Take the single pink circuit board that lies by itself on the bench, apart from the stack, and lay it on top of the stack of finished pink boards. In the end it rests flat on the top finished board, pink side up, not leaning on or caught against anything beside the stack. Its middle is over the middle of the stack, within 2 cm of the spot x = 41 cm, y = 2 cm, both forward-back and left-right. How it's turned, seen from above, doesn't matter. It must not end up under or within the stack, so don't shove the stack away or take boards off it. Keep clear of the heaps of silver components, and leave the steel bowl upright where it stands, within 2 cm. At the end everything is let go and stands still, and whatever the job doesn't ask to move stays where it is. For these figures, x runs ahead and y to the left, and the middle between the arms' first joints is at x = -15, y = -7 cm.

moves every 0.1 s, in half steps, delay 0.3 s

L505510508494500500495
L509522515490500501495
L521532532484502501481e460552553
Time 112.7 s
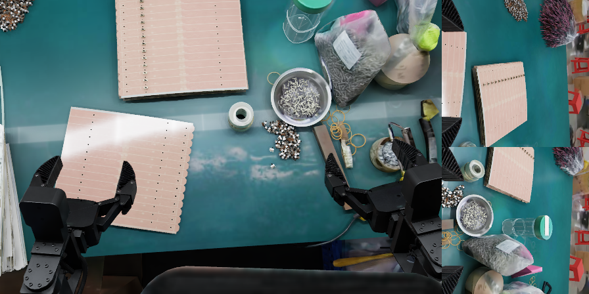C580 R554687284481559578597502522106e584615157 L443685279506557582600500492105e437619148

L527546542478502504483e454570578
L525532540484504503487
L527532542484504501477
L525546542476502502482
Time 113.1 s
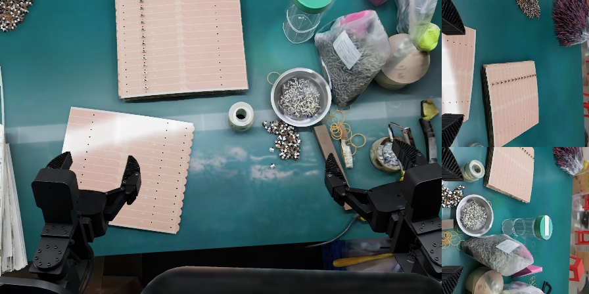C580 R554687284481559578597502522106e584615157 L445692282505566575600501493096e435625154

L528544548478502502486e500566604
L530542552480502502477e501556608
L526548548476504502481
L528546548476504502485
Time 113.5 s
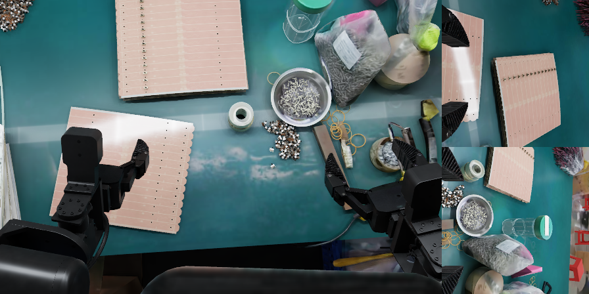C580 R554687284481559578597502522106e584615157 L450702288505577564600501491072e433638171

L528544550478502502477
L530548548476502502481
L528548546476502502486e517512611
L526550544476502502478e511504611
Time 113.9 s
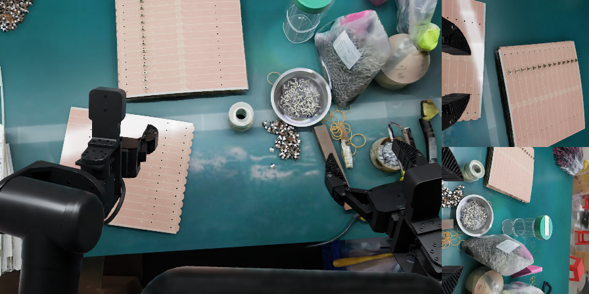C580 R554687284481559578597502522106e584615157 L454712296504587549599501489050e436647192

L521552540476502504482
L523546536478502502487
L516524525488502501495
L510520519490500501481
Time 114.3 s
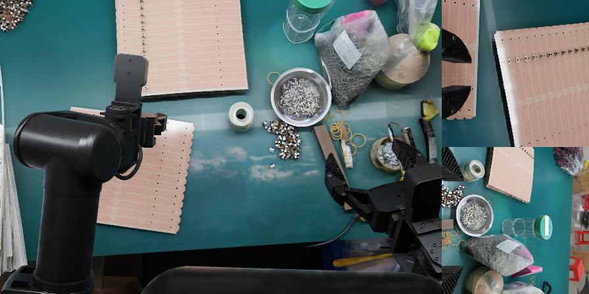C580 R554687284481559578597502522106e584615157 L459723304503594533599501487027e440650213

L511526515488500501482e490486555
L513524517488502501489e485484557
L499520516490502503500
L503516514492500503500
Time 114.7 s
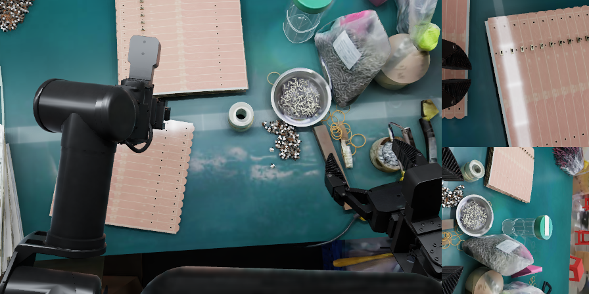C580 R554687284481559578597502522106e584615157 L463729308503597523599500487006e443648226

L507512511
L507510509496500500500e486486531
L505512508494502500500e481484534
L495512510494502502500
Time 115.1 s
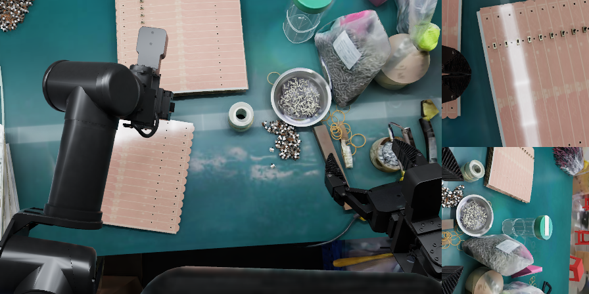C580 R554687284481559578597502522106e584615157 L464733310502599516599500486000e442645235

L503508510
L504504506
Le493494511
Le493494509
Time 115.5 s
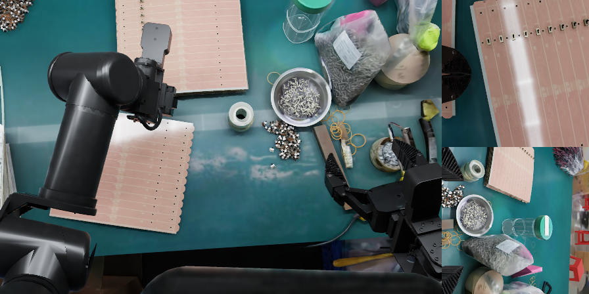C580 R554687284481559578597502522106e584615157 L465736312502599513599500486000e440643240

L494500502
hold
hold
hold
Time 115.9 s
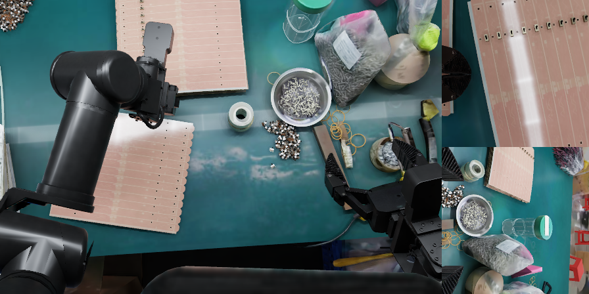C580 R554687284481559578597502522106e584615157 L466736312502599513599500486000e440642241

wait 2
L500508500
L500514500
L500524498
L498528496e485490515
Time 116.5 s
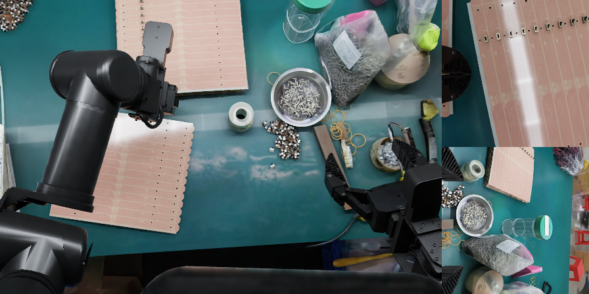C580 R554687284481559578597502522106e584615157 L466736312502599513599500486000e439642242

L497522486e478494506
L490512477
L499504466
L505504457
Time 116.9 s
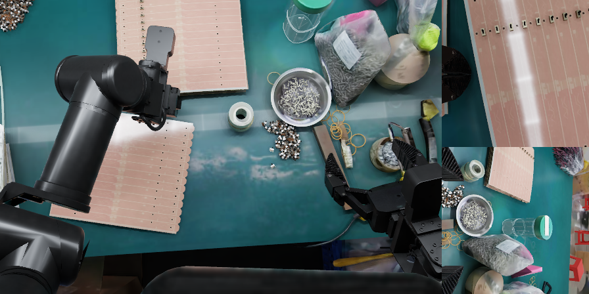C580 R554687284481559578597502522106e584615157 L466740312503599513599499486000e438642242

L504504452e477510468
L504506446e473508468
L499508444
L504506446
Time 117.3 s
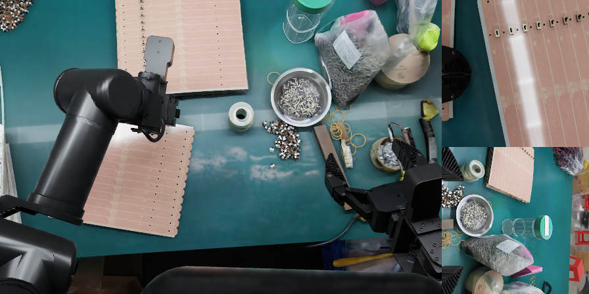C580 R554687284481559578597502522106e584615157 L466740307502599514599500486000e435643237

L503506444
L502504446
L500506454e480502476
L501506462e479498486
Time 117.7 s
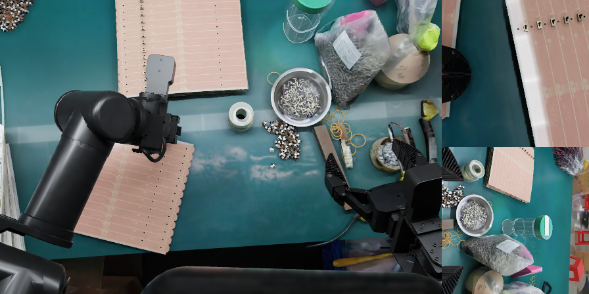C580 R554687284481559578597502522106e584615157 L466741298502599514599500486000e431645230

L498498480
L501490490
L499472490502508506514
L499456490509512509506
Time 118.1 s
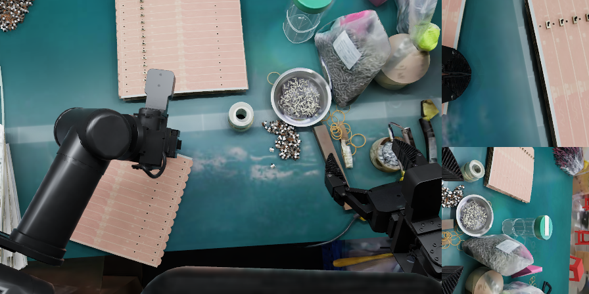C580 R554687284481559578597502522106e584615157 L467740292502599514599500486000e428646225

L500450476515520511506
L497450464519524514500e452490456
L496454454522526518500e448486454
L502454454521528516500
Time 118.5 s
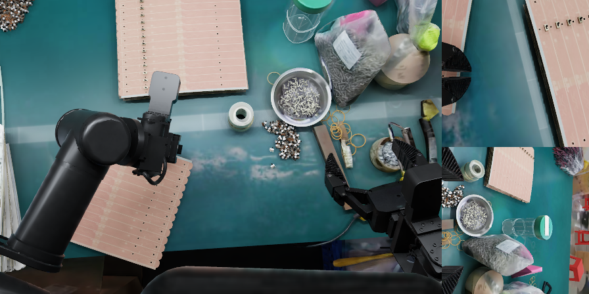C580 R554687284481559578597502522106e584615157 L466734290498598518598506480006e426646222

L500466446521528516505
L497478440522528518505
L498494428520530518506
L500500426519528516500
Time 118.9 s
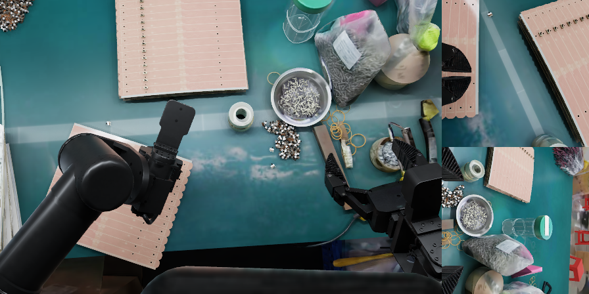C580 R554687284481559578597502522106e584615157 L464724283490593534591522465005e416643213

L498504424519528516505
L498504424517528517500
L498504422517528517506
L496504422519528516500
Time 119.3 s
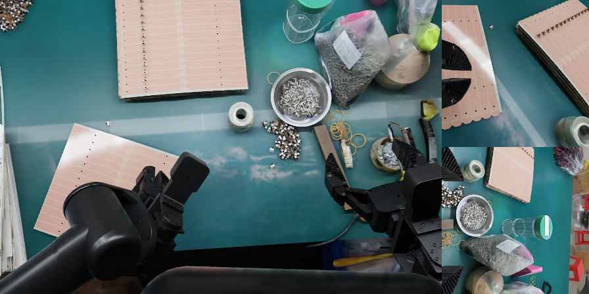C580 R554687284481559578597502522106e584615157 L462722272486585551579541454011e408638205

L496506420520528518505
L496508422518528519500
L496506422518528519505
L492504424520528518500
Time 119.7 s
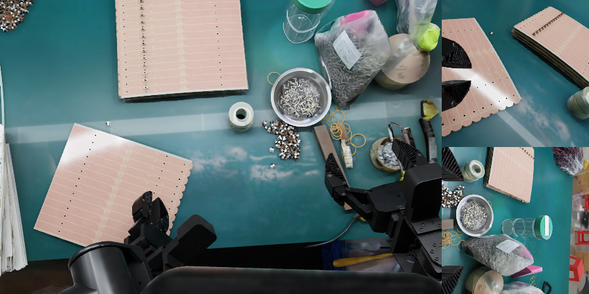C580 R554687284481559578597502522106e584615157 L460722260487573567563558449017e402634199

L492506422520528518506
L492508424518528519500e505494461
L492508424518526519505e509496459
L492506422518524519500
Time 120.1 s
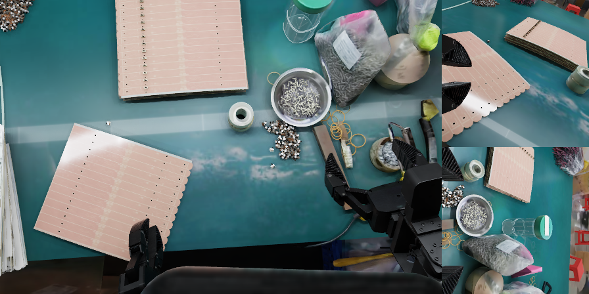C580 R554687284481559578597502522106e584615157 L459722247492560580544574449022e401632194

L494506424520528518505
L494506426520528518500
L494512432520528518505e527502458
L497516438520526518500e532506455
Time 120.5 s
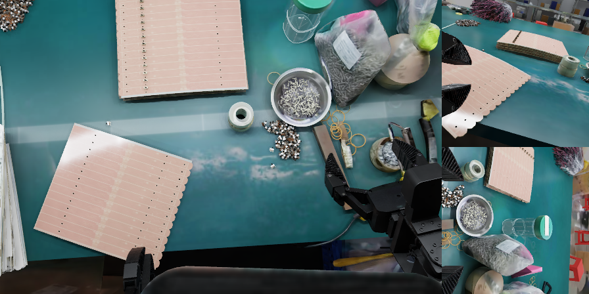C580 R554687284481559578597502522106e584615157 L457722234500546589524586455027e402631188

L492536452518524519505
L496552472520526518500
L497554488519524516505
L497548492515520515500e575532488
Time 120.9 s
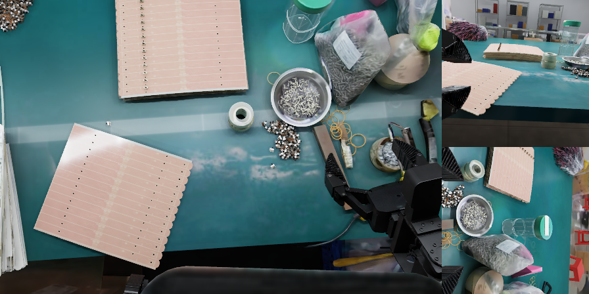C580 R554687284481559578597502522106e584615157 L456724222513533594505594466032e408633182

L500540494513516513500e573526488
L491528493507506509500
L498520500502504506500
L503516510
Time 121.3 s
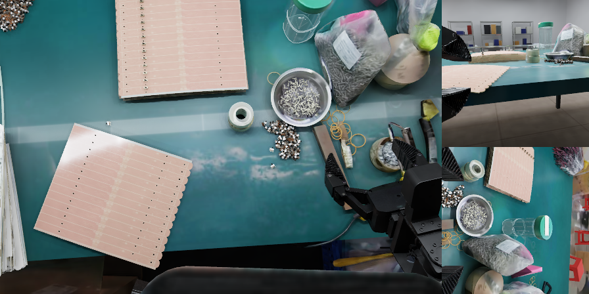C580 R554687284481559578597502522106e584615157 L456734219525522594491597479036e420639181

L507514511504502502500
L505514510e540512503
L503514508502502502500
L496514506
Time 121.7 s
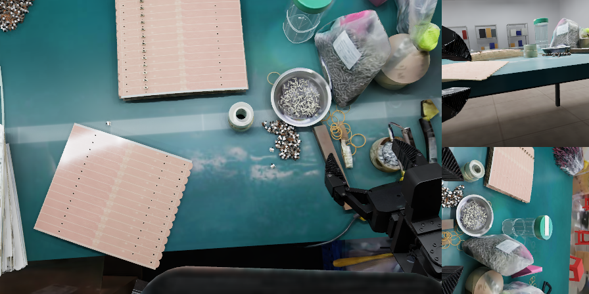C580 R554687284481559578597502522106e584615157 L455738219527521594487597482037e428642182

L502514506500502502500
L503508508
L500504504e527506506
Le518504503
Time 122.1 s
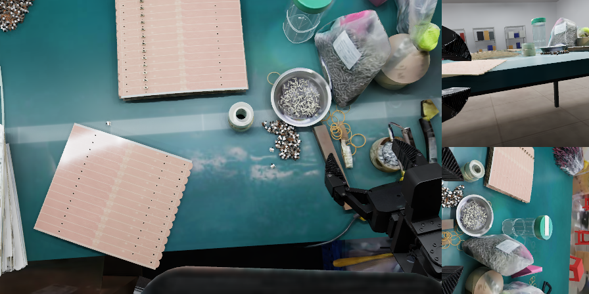C580 R554687284481559578597502522106e584615157 L456741221528520594486598483037e436645183

L496502498e516502503
L500500496e512502503
L502500496e512504505
Le513504507
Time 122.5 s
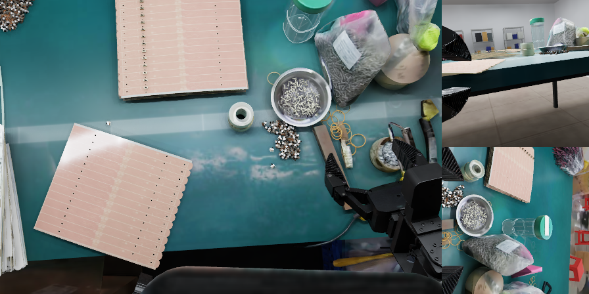C580 R554687284481559578597502522106e584615157 L456741222529520594485598484037e439646184

Le513504509
Le513504509
Le513504509
Le513504509
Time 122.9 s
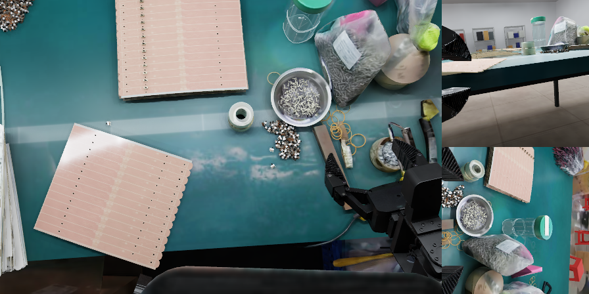C580 R554687284481559578597502522106e584615157 L456741221528520594485597483037e439645183

Le513504509
Le513504509
Le513504509
Le513504509
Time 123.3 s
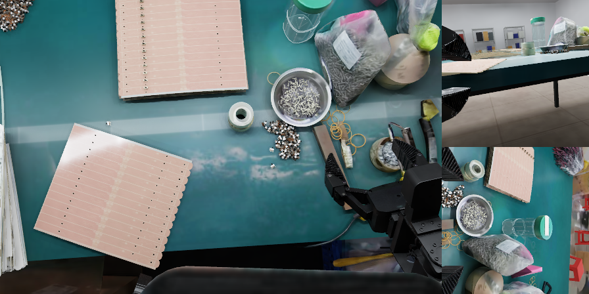C580 R554687284481559578597502522106e584615157 L456741222528520594485598484037e439645183

Le513504509
Le513504509
Le513504509
Le513504509
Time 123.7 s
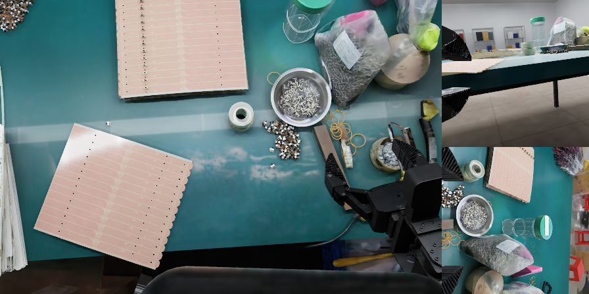C580 R554687284481559578597502522106e584615157 L456741221528520594485598484037e439645183

Le513504509
L503502510e507504507
L506502522502500500500e501502508
L507500536504500500492e489502509
L510500547502500500492
L511498539502502500489
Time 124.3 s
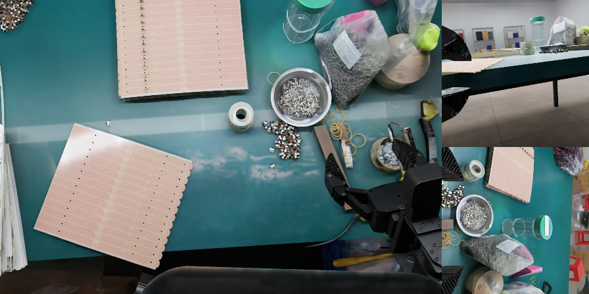C580 R554687284481559578597502522106e584615157 L457742222529520594485598483037e439645184

L506496526502502500493
L503498512502500500472
L500498506502500500474
L500498502500500500483
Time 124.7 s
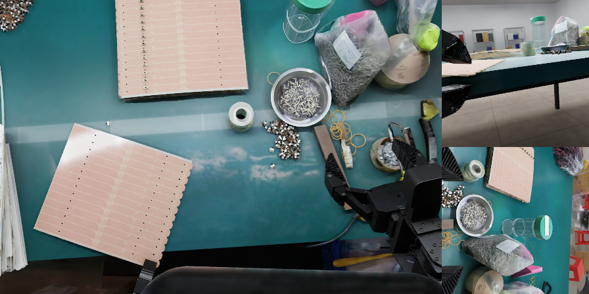C580 R554687284481559578597502522106e584615157 L459742229529519594485598484028e436645185

L500498504500500500496
L498492502502500500495
L498486500504500500500
L496468498510500497496e484488477
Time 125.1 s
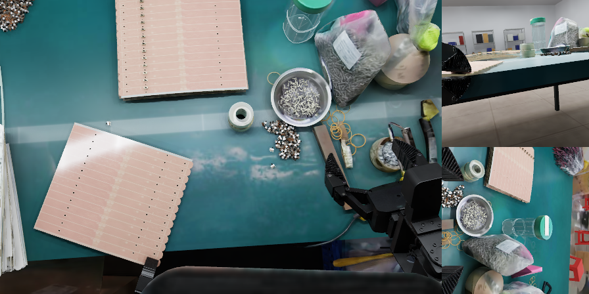C580 R554687284481559578597502522106e584615157 L459741230529518594485598485006e435645185

L496454498514500495496e480484472
L492446503514498495500
L497440510516498497500
L506436520516500497500
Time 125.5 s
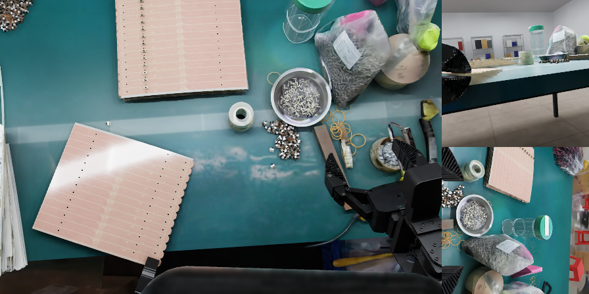C580 R554687284481559578597502522106e584615157 L460736231530513594487599490004e432644183

L510438525514500495500
L506454520510500497498
L505470514506500498498e489486483
L502486506e497492484
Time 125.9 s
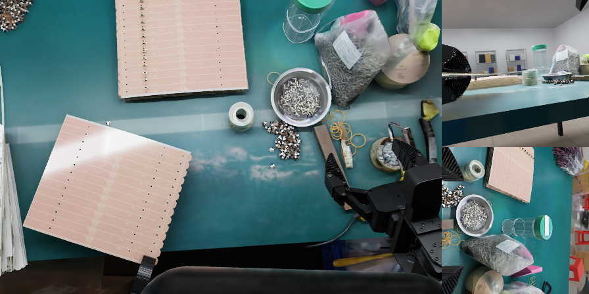C580 R554687284481559578597502522106e584615157 L460725233529503596490599500003e426640178

L494494502
L498498502
hold
hold
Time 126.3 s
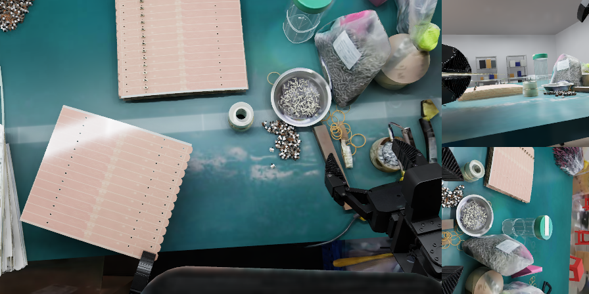C580 R554687284481559578597502522106e584615157 L461720235529500596491600503003e423638176

hold
L505498518
L513498533
L521494557502502500498
L526494568502504500498
L526494572
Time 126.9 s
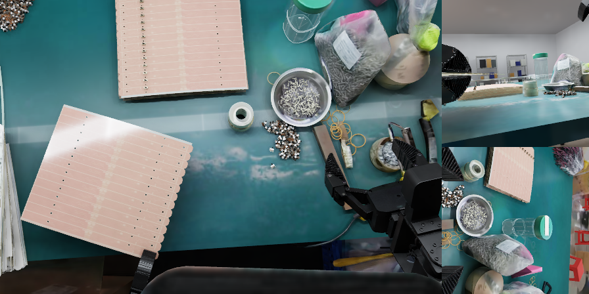C580 R554687284481559578597502522106e584615157 L461720237529500596491600502003e422638176

L526494572502504500498
L526494572
L526494574502504500498e506512524
L518496551
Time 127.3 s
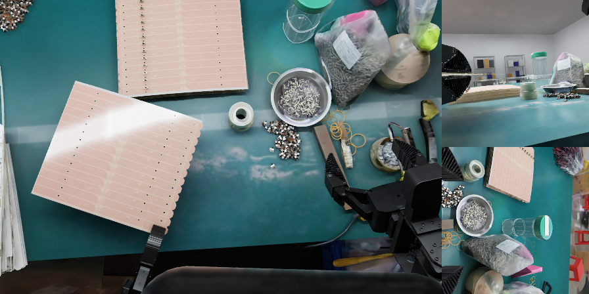C580 R554687284481559578597502522106e584615157 L466720249531500595491600502003e422640180

L516494551
L523496560502502500498
L530492576504504500498
L520494549
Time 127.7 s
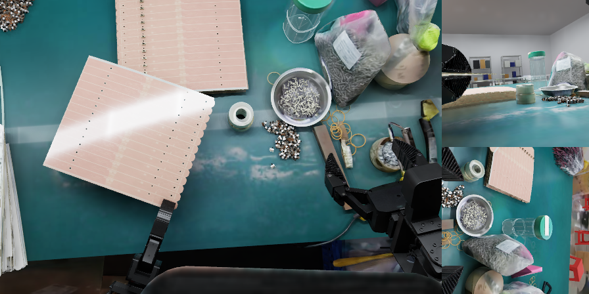C580 R554687284481559578597502522106e584615157 L471720261533501594491600503003e422642185

L518496547
L523500556500504500498
L530492576
L518494553
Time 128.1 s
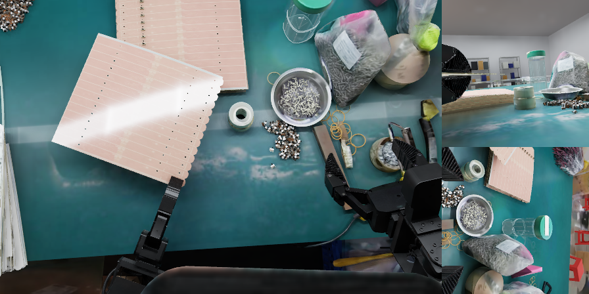C580 R554687284481559578597502522106e584615157 L475720272534500594491599504003e424644190

L520494551500504500498
L525500558
L528492576502504500498
L522492552
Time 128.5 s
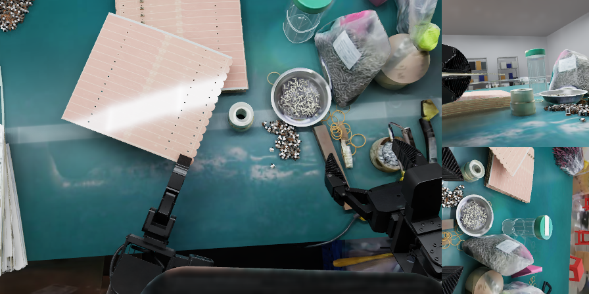C580 R554687284481559578597502522106e584615157 L479719283536500593491600503003e426646196

L518496551
L523502560500502500498
L528496576502504500498
L526506574
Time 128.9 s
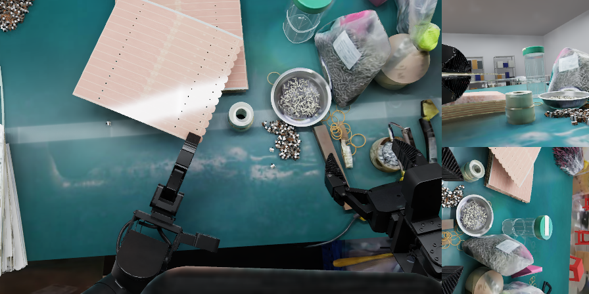C580 R554687284481559578597502522106e584615157 L483719294538500593491600503003e428647202

L524520568498502500498
L520530555494500502498
L511532541494500504498
L506534522490500505514
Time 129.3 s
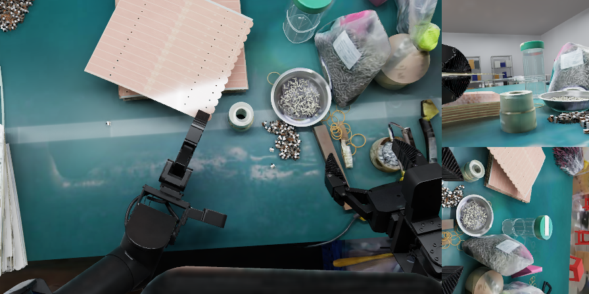C580 R554687284481559578597502522106e584615157 L488721307540501592491600503003e434649211

L503532514488500505506
L500530506486500505500
L502530504487500507500
L500520502490500505515
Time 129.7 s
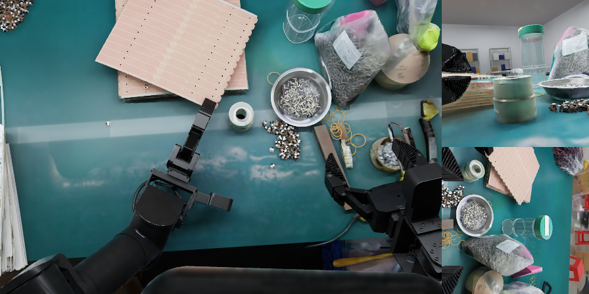C580 R554687284481559578597502522106e584615157 L491727313540507591488599498007e441649219

L500512502492500503516
L498504496496500500513
L493502491500500500505
L488502473
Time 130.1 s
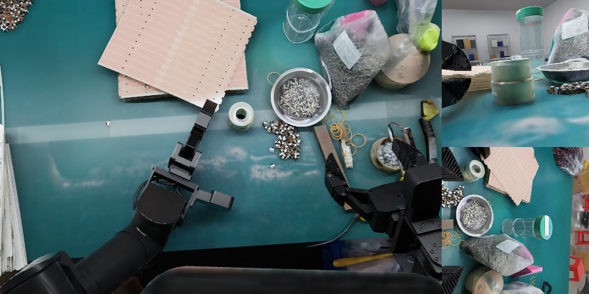C580 R554687284481559578597502522106e584615157 L491733314539516591485598489014e441649219

L483498463
L480482455498500500511e439492463
L482466455498500500511e426488458
L488450453498502500522
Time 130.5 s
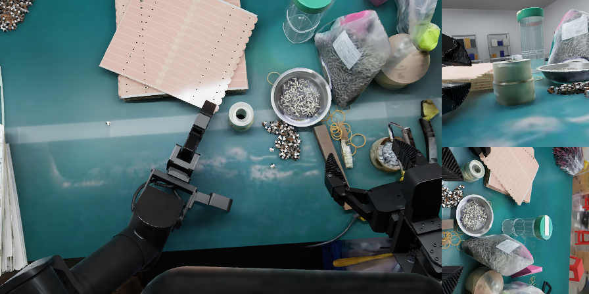C580 R554687284481559578597502522106e584615157 L490732311539516591485598489022e438649217

L490442453498502498516
L491456465500502498515
L496472476500500500508
L499490488498500500505
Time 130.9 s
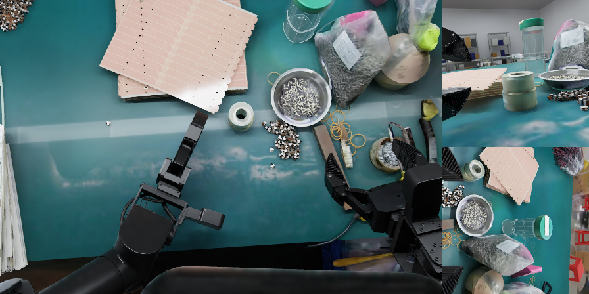C580 R554687284481559578597502522106e584615157 L486724303539517591484598488039e425647209

L500498494
L500504496
L500504496
L500504498
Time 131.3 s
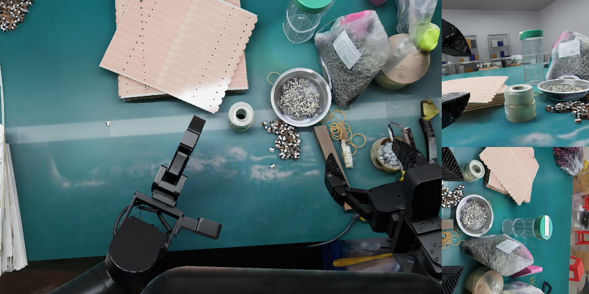C580 R554687284481559578597502522106e584615157 L485719300539517590484598489050e419644205

L500504498
L500504498
hold
hold
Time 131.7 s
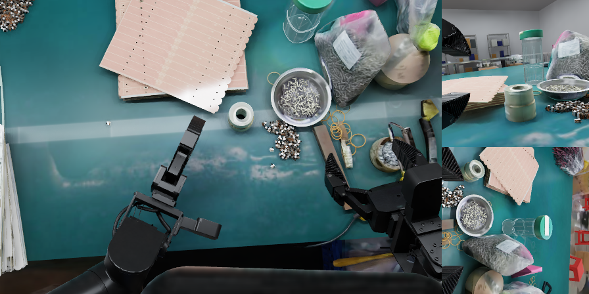C580 R554687284481559578597502522106e584615157 L485719300540517590484598489050e419644205

hold
hold
hold
hold
